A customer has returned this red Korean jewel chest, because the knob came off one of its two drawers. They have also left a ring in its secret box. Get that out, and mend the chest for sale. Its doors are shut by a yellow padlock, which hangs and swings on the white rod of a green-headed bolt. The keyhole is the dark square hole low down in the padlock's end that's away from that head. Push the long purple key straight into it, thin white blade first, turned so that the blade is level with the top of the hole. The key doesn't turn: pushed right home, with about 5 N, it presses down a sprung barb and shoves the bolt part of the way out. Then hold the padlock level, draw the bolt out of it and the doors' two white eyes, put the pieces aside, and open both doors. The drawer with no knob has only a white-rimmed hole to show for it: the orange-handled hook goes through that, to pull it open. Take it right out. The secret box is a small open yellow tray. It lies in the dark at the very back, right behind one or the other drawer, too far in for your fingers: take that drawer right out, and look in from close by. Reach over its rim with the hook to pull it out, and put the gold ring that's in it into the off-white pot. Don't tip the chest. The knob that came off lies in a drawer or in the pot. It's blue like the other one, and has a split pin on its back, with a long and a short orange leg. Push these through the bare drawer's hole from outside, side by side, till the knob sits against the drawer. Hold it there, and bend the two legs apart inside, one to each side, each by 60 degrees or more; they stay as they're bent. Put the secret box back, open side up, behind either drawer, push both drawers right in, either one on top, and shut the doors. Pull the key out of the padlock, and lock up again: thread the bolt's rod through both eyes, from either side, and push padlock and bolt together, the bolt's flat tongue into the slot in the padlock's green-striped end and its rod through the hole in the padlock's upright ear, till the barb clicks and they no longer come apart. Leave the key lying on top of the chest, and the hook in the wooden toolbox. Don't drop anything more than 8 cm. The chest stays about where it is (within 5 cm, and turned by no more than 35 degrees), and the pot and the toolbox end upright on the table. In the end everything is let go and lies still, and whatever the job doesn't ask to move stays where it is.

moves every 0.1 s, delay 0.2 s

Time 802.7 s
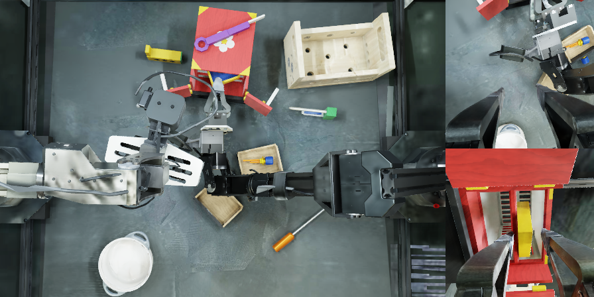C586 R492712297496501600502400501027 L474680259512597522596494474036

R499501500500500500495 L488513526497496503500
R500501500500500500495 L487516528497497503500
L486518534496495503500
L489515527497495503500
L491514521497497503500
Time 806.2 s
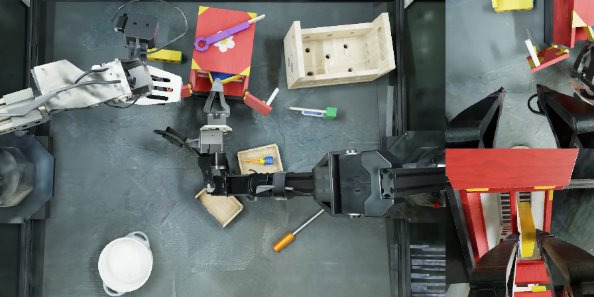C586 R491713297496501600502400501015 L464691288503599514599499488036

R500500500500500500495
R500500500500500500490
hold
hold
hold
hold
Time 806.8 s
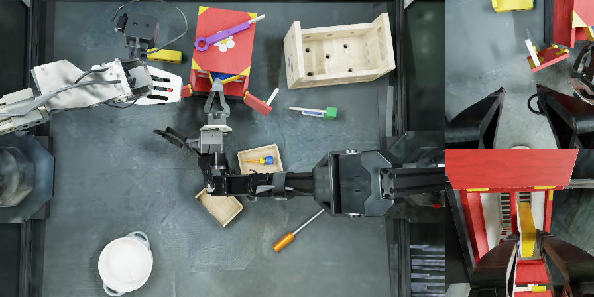C586 R491713297496501600502400501014 L464691288503599514599499488036

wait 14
R499500496500501500490
R499500492
R496500489501505500490
R494500487501509500490
R492500486501511501490
R492500487501512501490
R493499489501511501490
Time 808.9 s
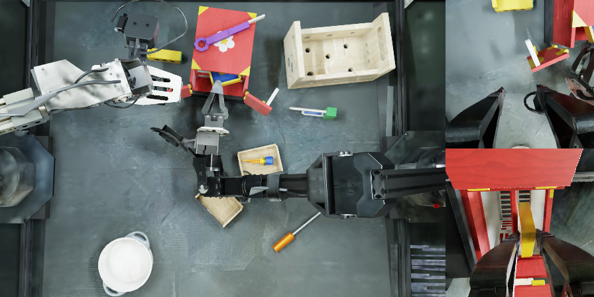C586 R491713296506500600501400500014 L464691288503599514599499488036

R493500489501511501490
R493500488501512501490
R493499489501511500490
R495499492500506501490
R496498494
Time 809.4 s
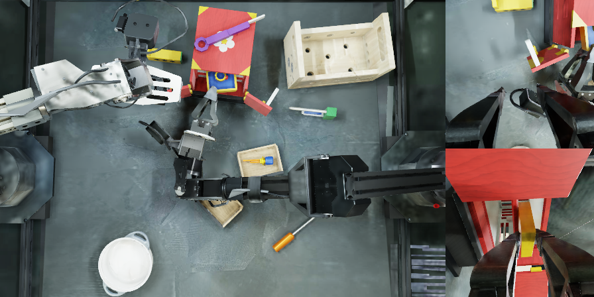C586 R489713294523498597501400498014 L464691288503599514599499488036

R497498496
R497499496
R497498496
R497498496
R497498496
R498499497
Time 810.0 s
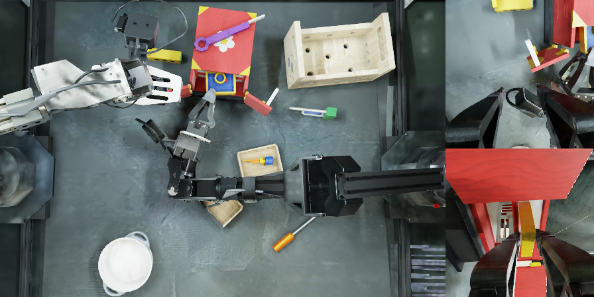C586 R489713293527498596502400498014 L464691288503599514599499488036

R499499499
hold
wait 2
L513494502502500500500
L528490504504501499500
L533486504505501498500
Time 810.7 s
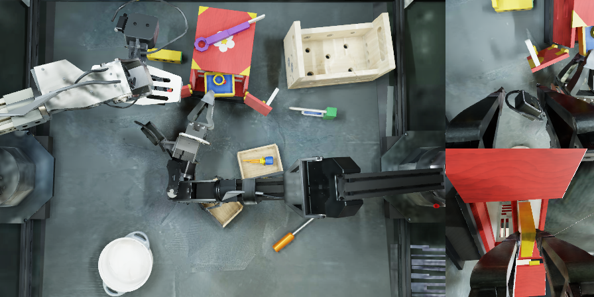C586 R488713292527498596502400498014 L464691288503599514599499488036

L538490502506501498500
L542494503506501498500
L538496502506501498500
L538502502506501498500
L539507503506501498500
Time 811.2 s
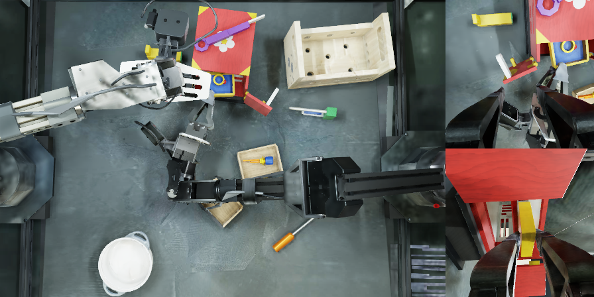C586 R488713292527498596502400498014 L477689290503598520599500488036

L536508502505501498500
L533511502505501498500
L529513502505500498500
L525513502504500498500
L520507500503501497500
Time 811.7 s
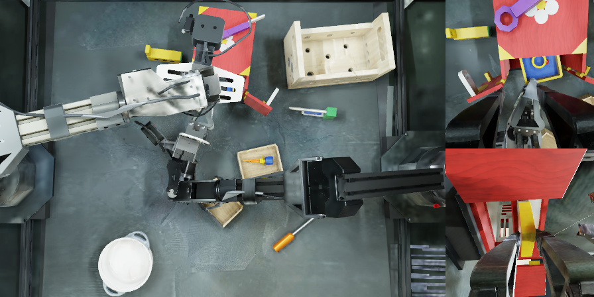C586 R488713292527498596502400498014 L491695292503596527599501487036

L515506501502501497500
L511504501502501497500
L509504501502500498500
L508502501502500497500
L507502501
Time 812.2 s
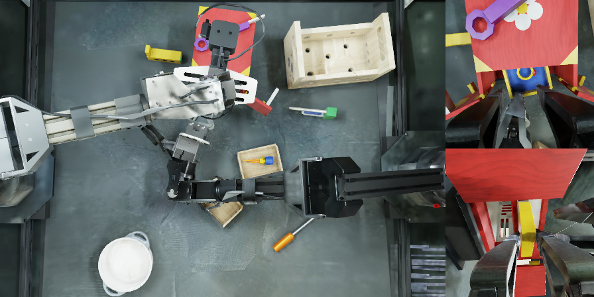C586 R488713292527498596502400498014 L496702294503596529599501487036

L507501501
L505503501
L504503500
L503501500
L502499499
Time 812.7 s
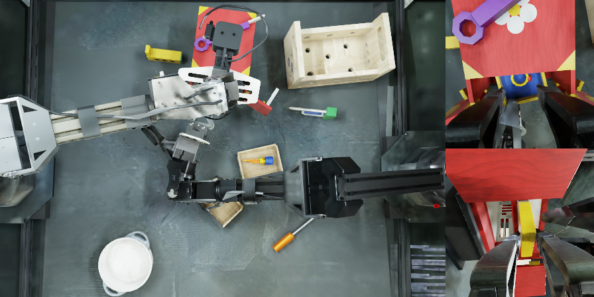C586 R488713292526498596502400498014 L498705294505595530599500486036

L502496499
L501497499
L501497499
L501496499
L501497499
L500497499
L500497500
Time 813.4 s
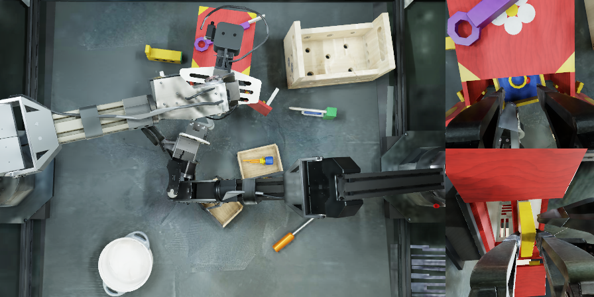C586 R488713292526498596502400498014 L499706295505595531599499486036

L501496500
L501496500
L501496500
L501497500
L501498500
L501497500
L500498500
L501498500
L500498500
L500499499
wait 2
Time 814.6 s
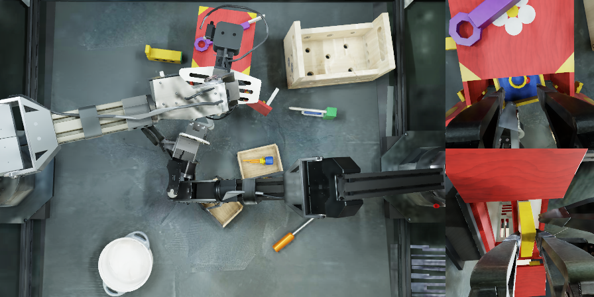C586 R488713292526498596502400498014 L499705295505595531599499486036

hold
L500504501
L500507502
L500509503
L499510504
L498512504
L497515504
